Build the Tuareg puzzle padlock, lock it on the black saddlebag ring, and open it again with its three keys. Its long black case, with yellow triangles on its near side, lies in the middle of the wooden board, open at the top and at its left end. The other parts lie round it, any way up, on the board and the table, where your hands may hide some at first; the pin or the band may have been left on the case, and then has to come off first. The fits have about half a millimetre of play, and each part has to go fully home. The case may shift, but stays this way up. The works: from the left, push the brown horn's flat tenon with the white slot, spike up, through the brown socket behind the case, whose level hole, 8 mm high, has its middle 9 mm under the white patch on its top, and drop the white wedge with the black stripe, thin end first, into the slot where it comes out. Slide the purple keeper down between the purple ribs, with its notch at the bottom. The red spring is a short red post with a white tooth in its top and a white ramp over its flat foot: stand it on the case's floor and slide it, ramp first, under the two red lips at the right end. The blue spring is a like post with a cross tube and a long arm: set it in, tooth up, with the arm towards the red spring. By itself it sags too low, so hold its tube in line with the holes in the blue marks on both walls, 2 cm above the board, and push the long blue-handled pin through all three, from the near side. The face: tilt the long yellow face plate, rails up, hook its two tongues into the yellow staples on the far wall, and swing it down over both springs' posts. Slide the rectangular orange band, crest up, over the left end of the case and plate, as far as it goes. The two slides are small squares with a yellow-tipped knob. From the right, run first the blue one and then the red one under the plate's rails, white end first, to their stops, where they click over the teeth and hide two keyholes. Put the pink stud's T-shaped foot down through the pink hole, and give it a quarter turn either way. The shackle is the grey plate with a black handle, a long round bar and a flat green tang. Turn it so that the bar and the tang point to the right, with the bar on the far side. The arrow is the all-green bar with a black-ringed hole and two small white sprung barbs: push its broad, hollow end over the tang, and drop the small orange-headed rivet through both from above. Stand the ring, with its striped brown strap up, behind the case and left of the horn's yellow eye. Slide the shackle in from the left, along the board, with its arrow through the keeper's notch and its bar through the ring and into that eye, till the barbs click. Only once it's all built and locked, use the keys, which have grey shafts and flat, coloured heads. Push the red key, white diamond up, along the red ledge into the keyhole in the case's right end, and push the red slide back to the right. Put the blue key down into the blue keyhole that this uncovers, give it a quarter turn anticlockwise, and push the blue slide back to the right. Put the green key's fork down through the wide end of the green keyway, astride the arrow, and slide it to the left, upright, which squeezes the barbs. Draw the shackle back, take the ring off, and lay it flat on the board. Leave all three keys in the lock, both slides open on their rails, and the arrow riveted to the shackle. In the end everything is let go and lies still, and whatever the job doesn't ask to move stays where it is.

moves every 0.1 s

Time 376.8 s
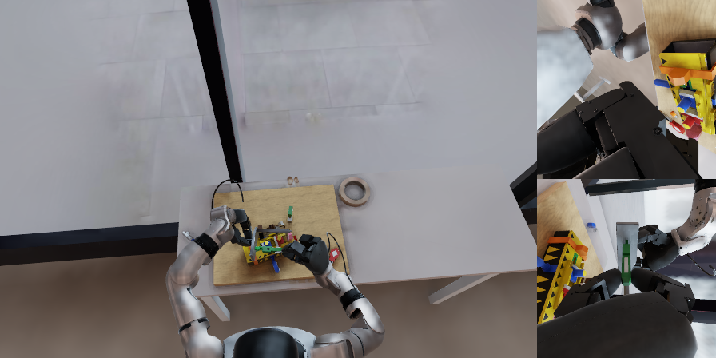C561 R508748327408518536486402511010e559747274 L480753334553554435522565573015e447713301

R498499501
R498499500
R498498500
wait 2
R498499500
R496499500
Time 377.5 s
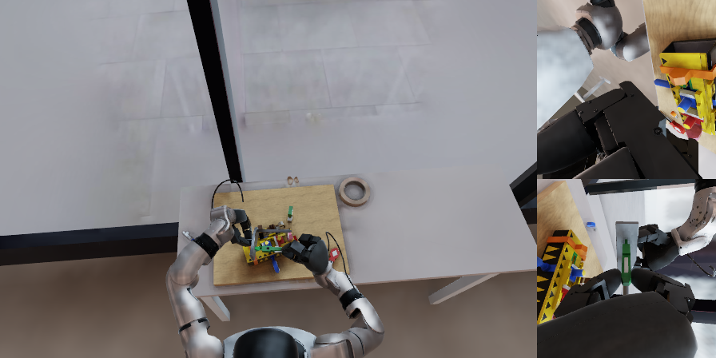C561 R507748328408518536485402511010e558748275 L480752334553554435522565573015e447713301

R495500500
R495501500
R496500499
hold
hold
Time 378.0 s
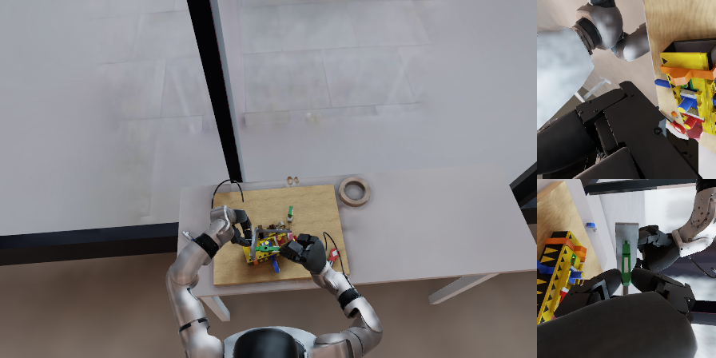C561 R506748328409518536485402511010e558748275 L480752334553554435522565572015e447713301

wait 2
R497500500
R494501500
R493501500
R495501500
R498500500
hold
